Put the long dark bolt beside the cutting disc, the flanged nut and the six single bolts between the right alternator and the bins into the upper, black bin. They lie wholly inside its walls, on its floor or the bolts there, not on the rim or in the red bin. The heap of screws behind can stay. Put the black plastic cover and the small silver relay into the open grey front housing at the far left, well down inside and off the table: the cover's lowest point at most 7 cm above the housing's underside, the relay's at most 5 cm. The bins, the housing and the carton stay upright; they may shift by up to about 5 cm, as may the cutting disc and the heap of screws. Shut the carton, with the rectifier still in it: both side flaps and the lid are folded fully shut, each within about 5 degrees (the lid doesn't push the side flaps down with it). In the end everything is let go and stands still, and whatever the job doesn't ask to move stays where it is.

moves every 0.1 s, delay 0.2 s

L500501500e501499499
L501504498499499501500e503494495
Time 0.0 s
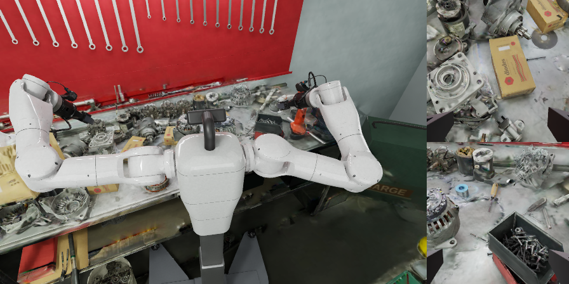C540 R585654501459557571586500550080e616646383 L360656471524582552591499459081e378626370

L502508495498497503500e506488491
L503513492496496503500e509483487
L504518488495494503500e512479485
L503524483494492503500e516475483
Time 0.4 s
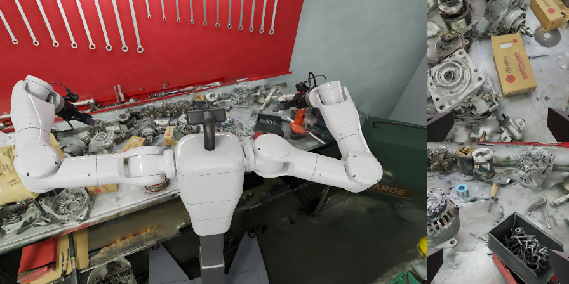C540 R585654501459557571586500550080e616646383 L361658471521583552592501461081e379623367

L504528477492490502500e519472482
L503531471491488502500e522470483
L503533465490486502500e525469484
L502533460489484501500e527470486
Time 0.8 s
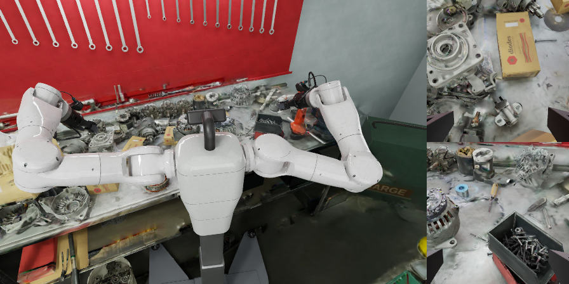C540 R585654501459557571586500550080e616646383 L363668464512587547596501473081e386613361

L502532456489483500500e527472489
L503530455489484500500e526475491
L503525456490485500500e525478493
L504520461492486500500e522482495
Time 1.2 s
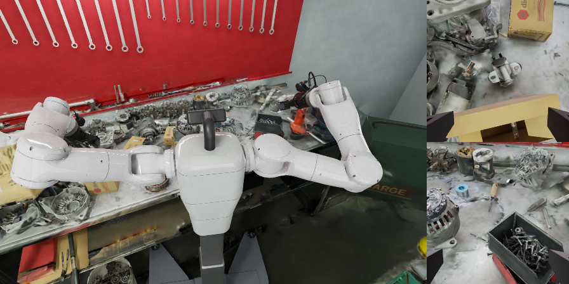C540 R585654501459557571586500550080e616646383 L364680449502593536600499496081e396602356

L503515469493489500500e517486497
L503509481496494500500e510492499
L501503492e504496500
L500501497
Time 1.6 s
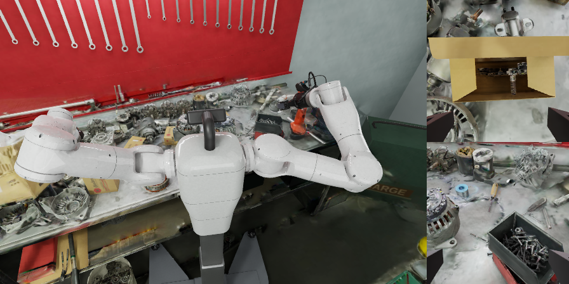C540 R585654501459557571586500550080e616646383 L365687436497596527599499513081e403596354

hold
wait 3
L501505503499500500487
L501510507498500500487
L502512510498501500492e495489522
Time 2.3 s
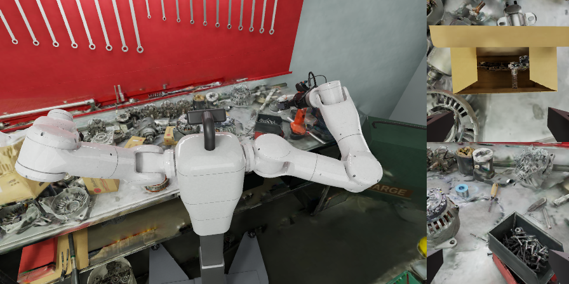C540 R585654501459557571586500550080e616646383 L365688434496596526599500514081e404595353

L501512510e498485526
L498513505496499500500
L499512506497499500500
L500512508
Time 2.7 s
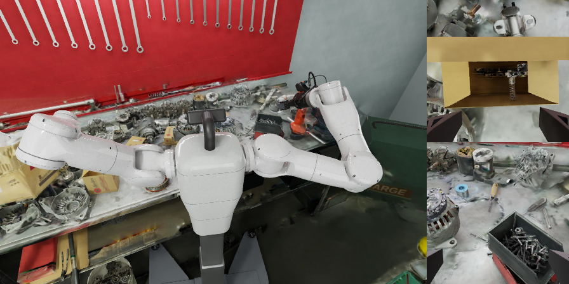C540 R585654501459557571586500550080e616646383 L365693438496597524599500514068e402592361

L501507505e500493516
L501506505499500500500e502490518
L499508502497500501500
L499509504
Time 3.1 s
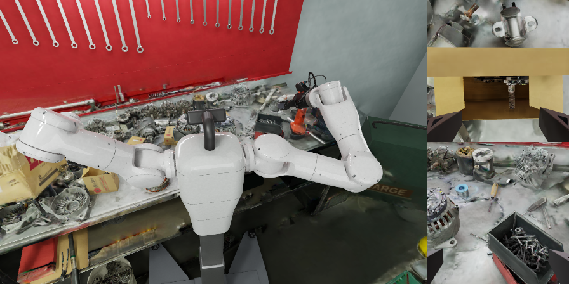C540 R585654501459557571586500550080e616646383 L366697441497597523599500515068e400591366

L500508505
L500507505499500500500e497498512
L500507504e498497513
L499506501
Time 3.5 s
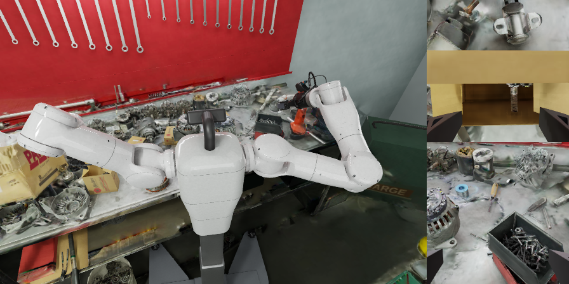C540 R585654501459557571586500550080e616646383 L366700442496598521599501515068e399591370

L499504501
L499504502
L500505502
L500505502
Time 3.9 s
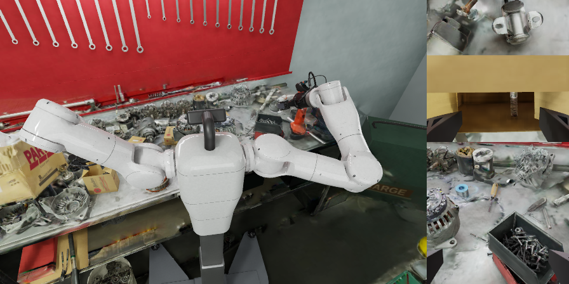C540 R585654501459557571586500550080e616646383 L366702443496598520599501514068e398590373

L500505501
L500505501
L500506501
L500506501
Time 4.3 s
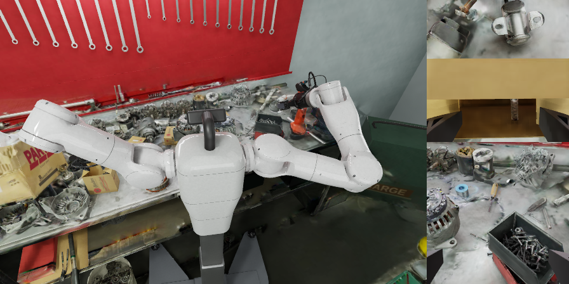C540 R585654501459557571586500550080e616646383 L366704443496598520599501514068e397591373

L500506501
L500505500
L500505500
L500505500
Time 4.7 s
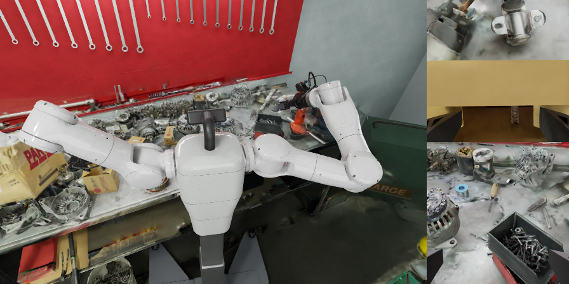C540 R585654501459557571586500550080e616646383 L366706443496598520599501514068e396592374

L500503500
hold
hold
hold
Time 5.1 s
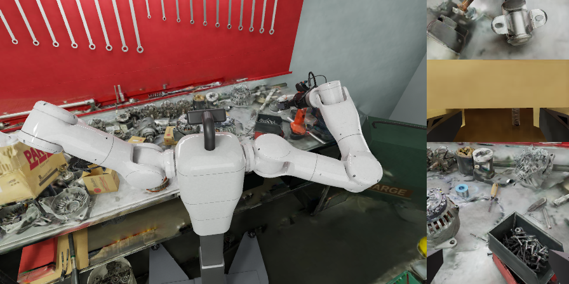C540 R585654501459557571586500550080e616646383 L365707444496598520599501514068e396592374

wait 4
L500502500500500498500
L500502500
L500489500
L501475499498500499500
L498455501
L496444503499500501500
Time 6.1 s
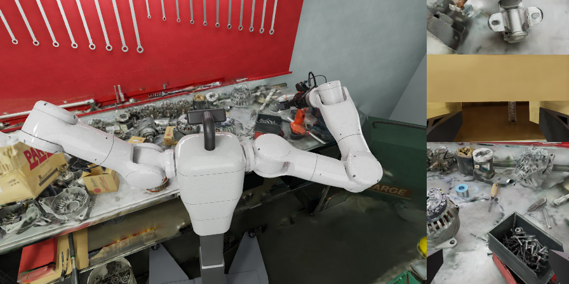C540 R585654501459557571586500550080e616646383 L366705443499598519599499515068e397591374

L494460509497500502500e523478516
L494482514497500502500e514483531
L497495511494500501500
L497495512494500501500
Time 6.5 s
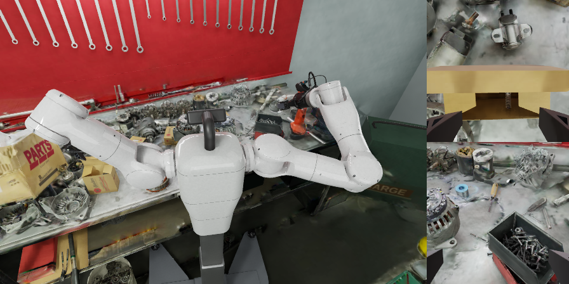C540 R585654501459557571586500550080e616646383 L366688445498599516599499515068e404585376

L497495513495500500500e509492533
L497499513495500500500e511492538
L495502511493500501500
L498504513494500500500
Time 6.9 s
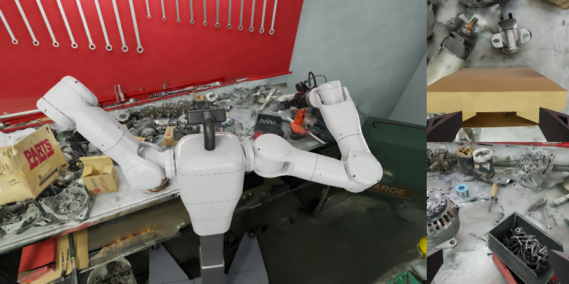C540 R585654501459557571586500550080e616646383 L365686450499600509599500515068e407582388

L497503515494500500500e509501539
L499503511495500500500e514499537
L497508504497501502500
L499513501
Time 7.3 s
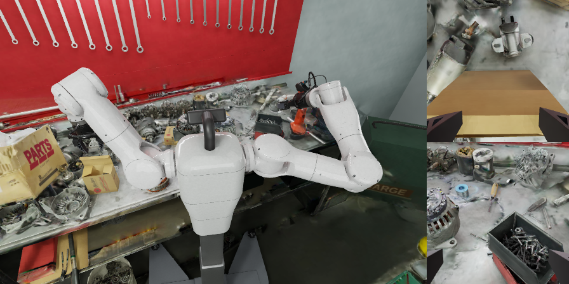C540 R585654501459557571586500550080e616646383 L364687455499600501599501515068e409582401

L500515500e503503515
L501516500e504503518
L499512498
L500508493
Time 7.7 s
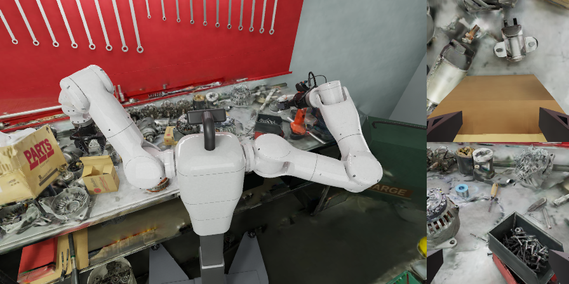C540 R585654501459557571586500550080e616646383 L364691457498600501599502514068e411582407

L501505488
L503504486
L501502491e504497500
L501503491e504498500
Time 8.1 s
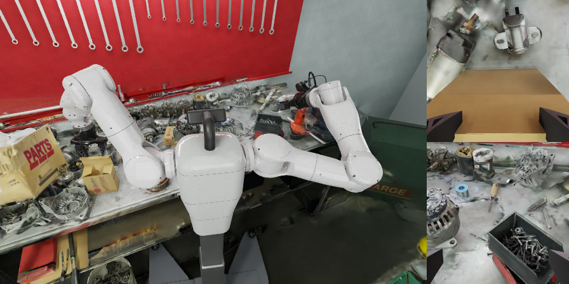C540 R585654501459557571586500550080e616646383 L364695453498600499599502514068e411582409

L501504488
L503506486
L501503491
L501505492
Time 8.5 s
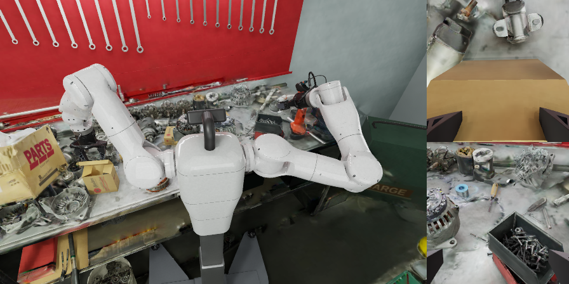C540 R585654501459557571586500550080e616646383 L365697449498600499599502514068e412581408

L501508492
L502510489
L502507493
L501508494
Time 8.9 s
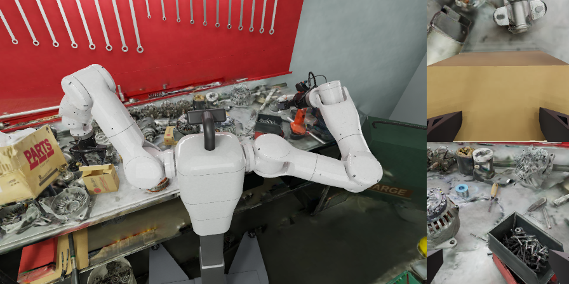C540 R585654501459557571586500550080e616646383 L365700445497600499599503514068e412581407

L501511495
L502514493
L502510495
L501508497
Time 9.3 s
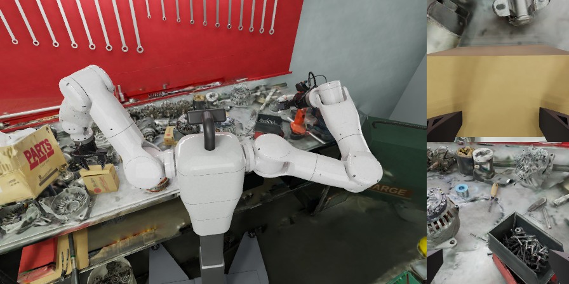C540 R585654501459557571586500550080e616646383 L365703443497600500599503514068e411582406

L500507499
L501506499
L501503499
L500497501503500500500
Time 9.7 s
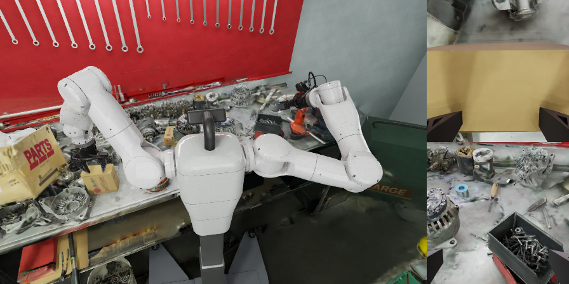C540 R585654501459557571586500550080e616646383 L366706442497600500599503514068e409582406

L500492503505500500500
L500484506510499500500
L499479509514500501500
L498476509515500501500
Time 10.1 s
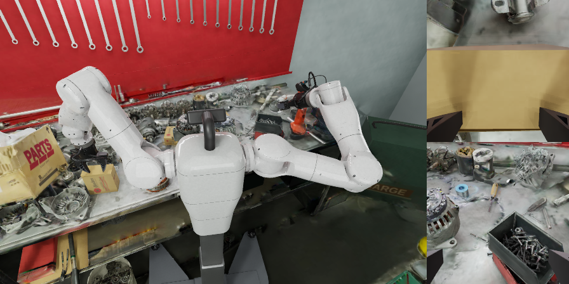C540 R585654501459557571586500550080e616646383 L366705442498600505599502514068e410581403

L499475509515500501500
L499484506509500501500
L500493502
hold
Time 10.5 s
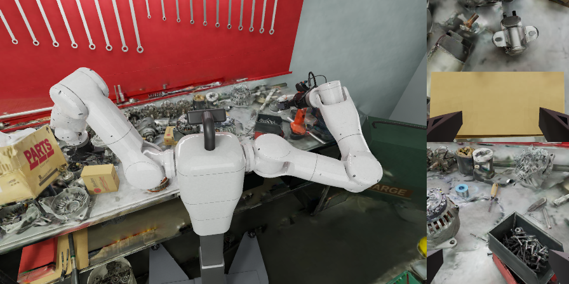C540 R585654501459557571586500550080e616646383 L365696446496597524599500514068e413578393

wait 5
L501500502e500500502
L503501507498504501500e501500508
L507502514495508503500e502500516
L510504521492512505500e503501524
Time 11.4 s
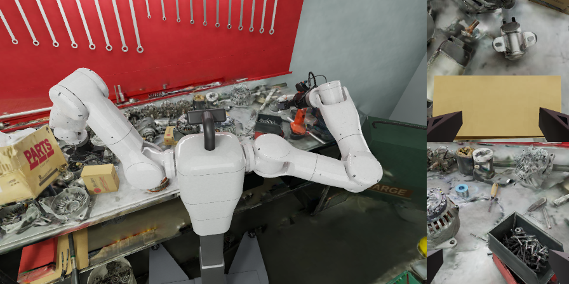C540 R585654501459557571586500550080e616646383 L366695446496597525599500513068e413578392

L515506528490516506500e504502531
L521510533489518506500e505504536
L529515536489520506500e506507540
L537520537489523506500e508510542
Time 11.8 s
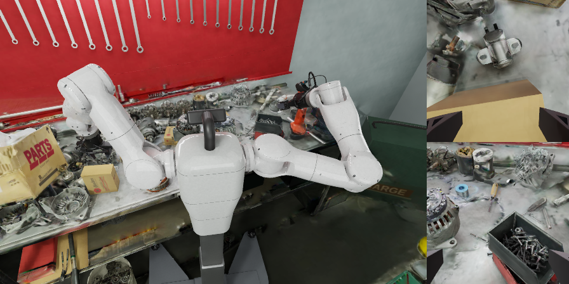C540 R585654501459557571586500550080e616646383 L371697456494599515600507494068e415579402

L545525537489524505500e508513544
L552529535489524504500e508517545
L559533532490524502500e509520543
L563534527491523500500e509522541
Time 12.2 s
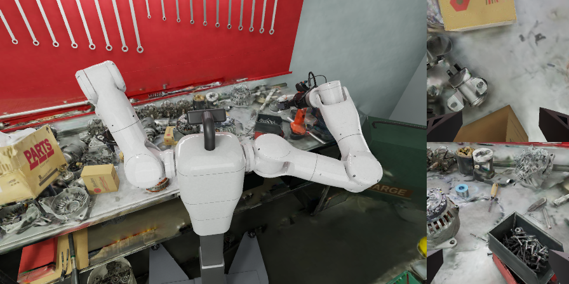C540 R585654501459557571586500550080e616646383 L384703469489599504593512466068e417582416

L564533520492521499500e508523537
L563531514493519498500e508523532
L558528509494516497500e507522527
L549523506496513497500e506519522
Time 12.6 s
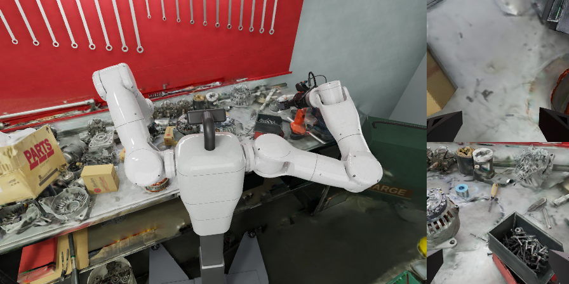C540 R585654501459557571586500550080e616646383 L412716481487599495575506434068e421590432

L538517503497509498500e505514516
L523510501498505499500e503509510
L509505501e501504504
L501502501
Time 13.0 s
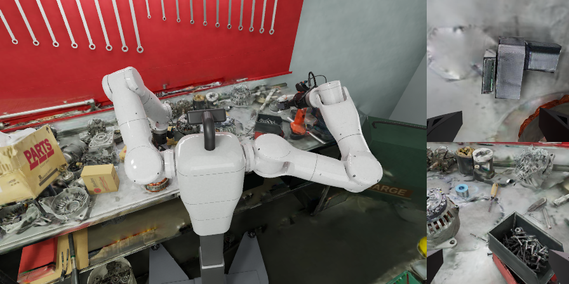C540 R585654501459557571586500550080e616646383 L430724483489599491563500422068e424597440

hold
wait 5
L499506502499504502490
L498511503497507504490
L500510500497505503494
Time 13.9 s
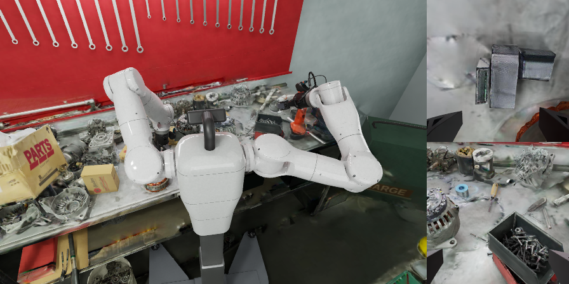C540 R585654501459557571586500550080e616646383 L431725483489599491562500422068e424598441

L500511499
L499513499499501501500
L499515499
L498515499
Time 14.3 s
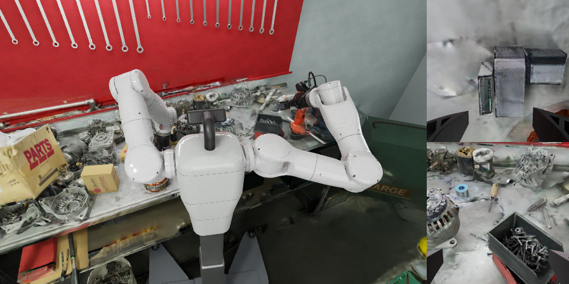C540 R585654501459557571586500550080e616646383 L431729484484598490557500418058e427601444

L499511499499501500500
L499508498e505505505
L499507499
L499505498500499501466
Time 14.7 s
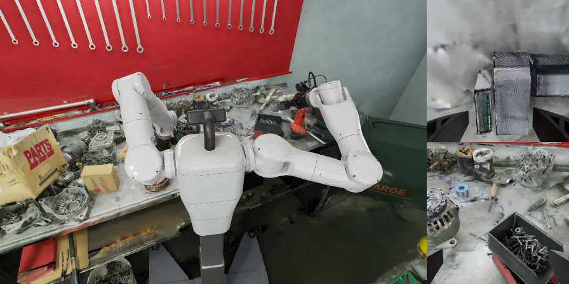C540 R585654501459557571586500550080e616646383 L430734484484598489555500417058e427604447

L499503499500499500466
L500501498499500500479
L500501498499500500487
L500501498500500500487
